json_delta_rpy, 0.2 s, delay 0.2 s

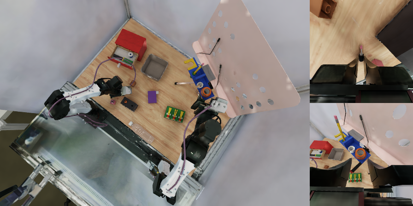R 410 -226 434, 93 28 -25, 29 -96 0, 53. L 196 246 18, 18 -19 -96, -73 -68 0, 15. Camera 170 -107 1087, 13 8 -99, 60 -80 1

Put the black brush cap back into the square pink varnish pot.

{"right": {"grip": 0.57}, "left": {"position": {"x": 5.5, "y": -5.2, "z": 29.4}, "rotation": {"roll": 0.0, "pitch": -0.2, "yaw": -0.2}, "grip": 0.00}}
